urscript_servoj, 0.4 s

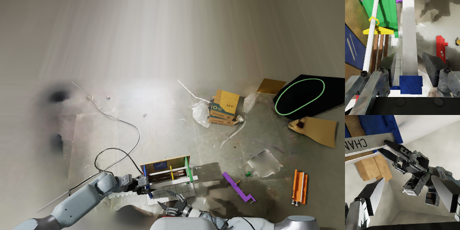R joints -33 39 -70 114 -136 -25 -18, 281 83 325, 51 85 -15, -79 53 29, 72. L joints 35 -19 34 -106 -34 10 36, 350 133 259, 14 -69 -71, -98 -21 1, 39. Camera 41 14 1564, 50 2 -87, 1 -100 -2
servoj([-0.5835, 0.6785, -1.2141, 1.9976, -2.3660, -0.4377, -0.3179]) # right
rq_move(73) # right
servoj([0.6089, -0.3345, 0.5861, -1.8505, -0.5881, 0.1713, 0.6249]) # left
rq_move(156) # left

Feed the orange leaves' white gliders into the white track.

servoj([-0.6448, 0.5646, -1.1704, 2.0366, -2.3474, -0.4315, -0.3277]) # right
rq_move(129) # right
servoj([0.5989, -0.2507, 0.5633, -1.8811, -0.6236, 0.1448, 0.6709]) # left
rq_move(51) # left
